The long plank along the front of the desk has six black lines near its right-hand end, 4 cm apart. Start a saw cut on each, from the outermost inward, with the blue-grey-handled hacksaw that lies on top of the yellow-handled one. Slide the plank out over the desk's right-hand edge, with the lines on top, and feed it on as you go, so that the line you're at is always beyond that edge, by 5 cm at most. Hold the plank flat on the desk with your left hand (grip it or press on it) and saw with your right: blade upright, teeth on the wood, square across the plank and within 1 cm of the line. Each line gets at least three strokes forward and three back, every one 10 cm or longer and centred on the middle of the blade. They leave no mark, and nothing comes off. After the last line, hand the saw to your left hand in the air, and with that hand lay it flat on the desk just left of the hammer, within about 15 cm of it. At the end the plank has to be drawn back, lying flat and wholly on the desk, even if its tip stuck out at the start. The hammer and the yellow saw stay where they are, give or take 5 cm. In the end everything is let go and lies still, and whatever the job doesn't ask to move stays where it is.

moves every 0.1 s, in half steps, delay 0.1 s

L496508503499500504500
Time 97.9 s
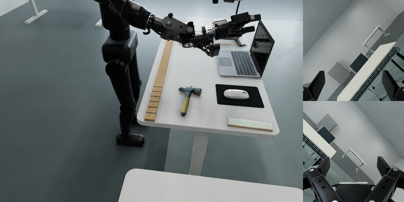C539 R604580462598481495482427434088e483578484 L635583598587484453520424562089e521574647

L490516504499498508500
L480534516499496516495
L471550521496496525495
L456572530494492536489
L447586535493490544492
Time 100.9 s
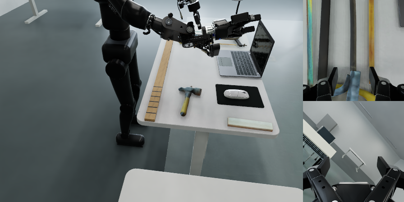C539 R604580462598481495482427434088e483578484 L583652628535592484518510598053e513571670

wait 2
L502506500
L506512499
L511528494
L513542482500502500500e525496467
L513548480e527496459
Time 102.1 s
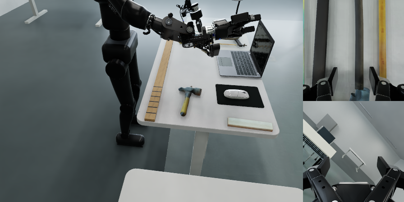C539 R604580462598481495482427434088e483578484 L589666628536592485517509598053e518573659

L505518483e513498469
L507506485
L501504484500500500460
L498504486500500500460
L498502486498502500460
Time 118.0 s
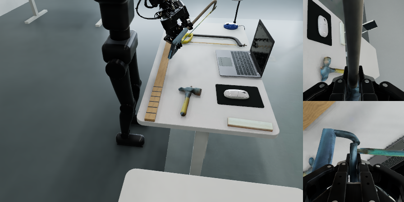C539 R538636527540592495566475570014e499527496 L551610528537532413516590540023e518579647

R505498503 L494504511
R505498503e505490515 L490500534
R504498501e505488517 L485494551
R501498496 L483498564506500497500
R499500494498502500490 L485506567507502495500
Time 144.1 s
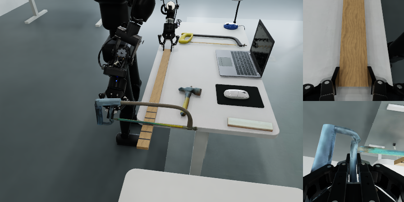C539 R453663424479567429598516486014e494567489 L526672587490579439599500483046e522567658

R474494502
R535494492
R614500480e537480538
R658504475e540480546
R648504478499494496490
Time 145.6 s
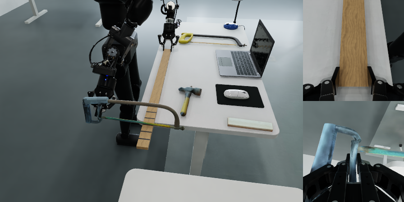C539 R445663425475566429597519483015e492570488 L526672587490579439599500483046e522567658

R656504475
R648504478501496494490
R615504484501496496490
R522500496
R461500507
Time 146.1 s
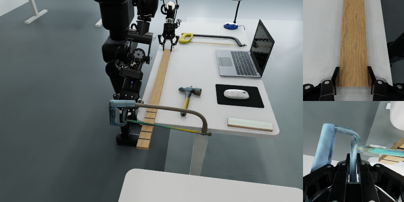C539 R472663420476567430597518484014e497566493 L525672587490579439599500483046e522567658

R380498521
R340494526
R350492524499504504490
R383492516499504504490
R441488508 L500494500
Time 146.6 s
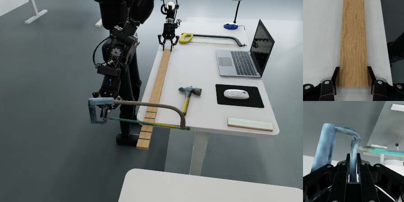C539 R448663425478567429598516486014e493569488 L525672587490579439599500483046e522567658

R472480503 L500488500
R517478493 L502490500
R543476489 L504494501
R584486481e536472532 L503496491
R610496479e537476540 L501496480
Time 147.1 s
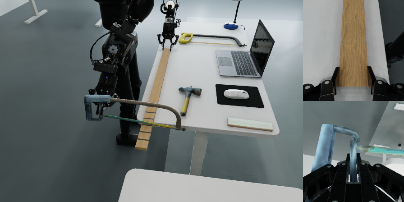C539 R447659425475567430597518484014e494566488 L525671586489579440598500483046e522567657

R630500478 L500498464
R624500479 L495496450
R588498483 L494498456
R561496487 L494498466
R525498492 L499504482
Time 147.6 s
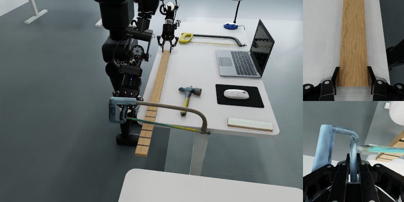C539 R472660421476567430597518484014e499563495 L524671578490579440599500483046e523568653

R511502492 L500506490
R501510496 L499506494
R498516498 L499504496
R500514498 L500502498
R500510498 L500502498
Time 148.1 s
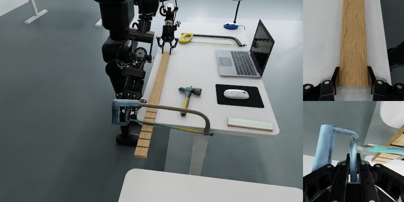C539 R474662420477567429597517485014e499565495 L524672577490579440599500483046e523569652

R500506502
hold
hold
hold
R469500507
R435500513498500500490
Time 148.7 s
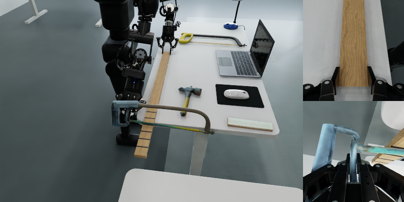C539 R474663420478566429597517485014e498567495 L524673577490579440599500483046e523570652

R373494518497504505490
R336492524497504505490
R346490523497506507490
R375490517497506507490
R469492499
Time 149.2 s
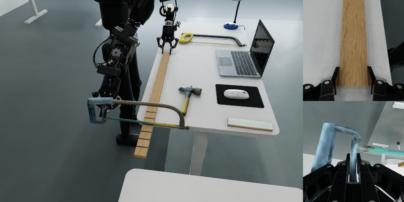C539 R447663425477565427597517485014e494570490 L524672577490579440599500483046e523570652

R531494491
R614500476
R656504473e538478542
R648504475499494496490
R615504482499494496490
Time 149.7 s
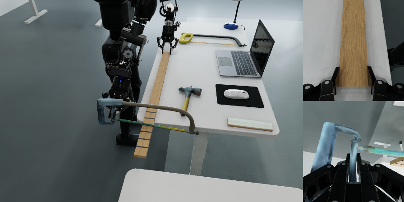C539 R466663421475564427597518483014e497568493 L523672577490579439599500483046e523570652

R522502496
R459500507
R380496521
R338492524501504504490
R348490522501506506490
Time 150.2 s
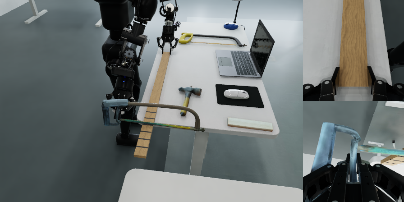C539 R460663423479565427598515486014e497569494 L523672577490579439599500483046e523570652

R381490514499506506490
R472494501
R535494490
R614498478
R656504473
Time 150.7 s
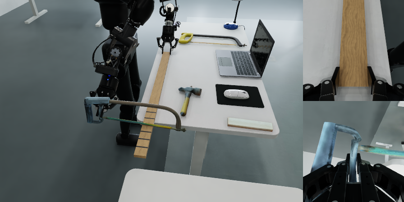C539 R451662424472563428596520481015e494570491 L523672577490579439599500483046e523570652

R648506475499494496490
R613504483499494496490
R522502496
R459500507
R379496519
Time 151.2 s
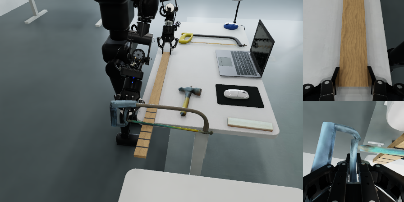C539 R470663421479564426598516485014e497569495 L523672577490579439599500483046e523570652

R338492526501504504490
R348490522501506506490
R381490514499506506490
R472492501
R535494490
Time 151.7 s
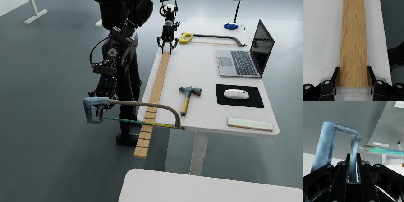C539 R444663425476564427597517484015e493572490 L523672577490579439599500483046e523570652

R614500476e537476536
R656504473e538476542
R646506477499494496490
R613506483501496496490
R522502496
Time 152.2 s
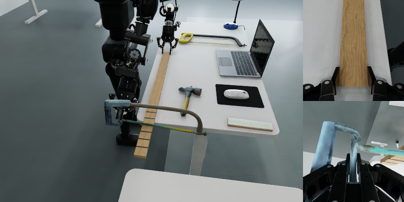C539 R468663421474564427597518482015e498568495 L523672577490579440599500483046e523570652

R463500506
R382496520
R338492526
R348490524499504506490
R381490516499504504490
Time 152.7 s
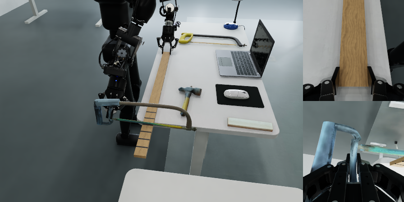C539 R452663424478565427597516485014e495570492 L523672577490579440599500483046e523570652

R440486506 L500494500
R469478499 L500488500
R515476491 L502488500
R541476489e526478524 L507494503
R580484482e534474535 L505498491
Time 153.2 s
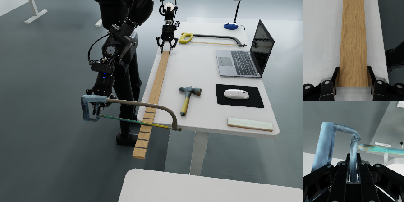C539 R444659425475565428597518483014e494570490 L523671576489579439598500482046e523569651

R608494479 L503498481
R628500478 L500498465
R624498477 L496498456
R590496482 L495498460
R562496485 L495500470
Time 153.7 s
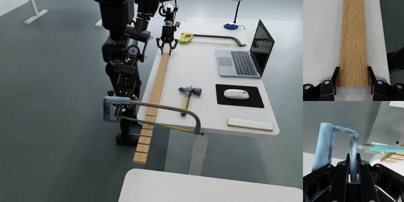C539 R468660422475565428597518483014e500565497 L522671570490579440599500483046e523570648

R525498490 L499504484
R511500492 L501506492
R499508494 L500506498
R497516494 L500506500
R499514496 L500506500
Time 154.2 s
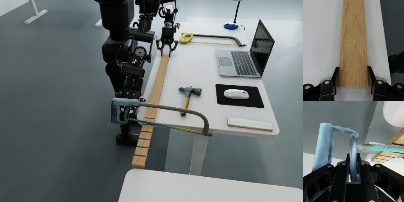C539 R473661421476564427597517483014e500566498 L522672567490579439599500483046e523571645

R498510500 L500504500
R500506500 Le495508507
Le495508507
hold
hold
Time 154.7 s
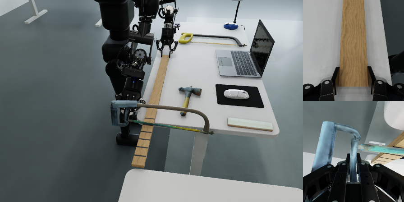C539 R473663420476564427597517483014e499568498 L522673567490579439599500483046e522573646

hold
hold
hold
hold
hold
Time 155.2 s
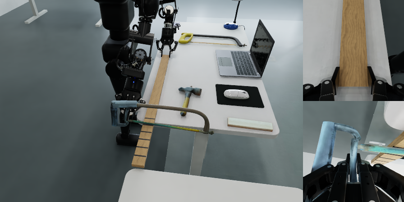C539 R473663420476564427597517483014e499568498 L522672566490579439599500483046e522573646

R468500505498500502490
R437498511
R375494519496502503490
R335490520495504505490
R345486517495504507490
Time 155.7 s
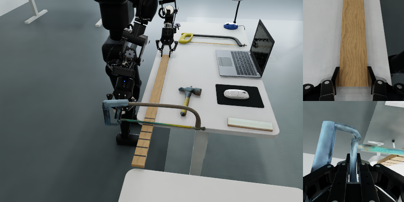C539 R460664423479563426598515485014e497570496 L522672567489579439599500483046e522573646

R382486510495502507490
R467488498497502505490
R530490487497504505490
R611496475
R655502469
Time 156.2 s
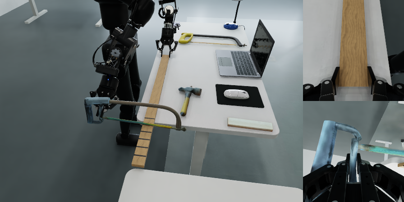C539 R448662424474561425596519482015e494573493 L522672567489579439599500483046e522573646

R646502473499494496490
R612500479
R519498495 Le495508507
R460498505 Le493508507
R379494519
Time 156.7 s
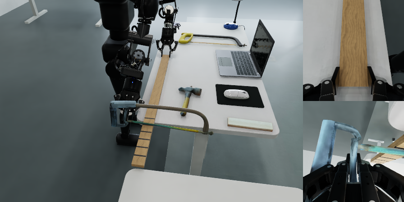C539 R471663420478562425598517485014e498570498 L522672567490579440598500483046e522573647

R337490522499506504490
R347486520497506507490
R381486514497504507490
R467490500
R530490487
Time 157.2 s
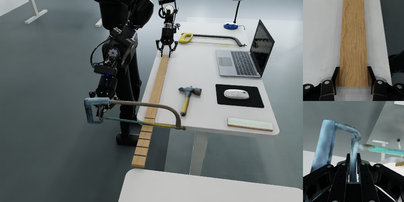C539 R444663425477562425597517484015e493574493 L522672567490579440599500483046e521574647

R609496475e534476535
R655500469e535474541
R648502475499496496490
R614502480
R521500494
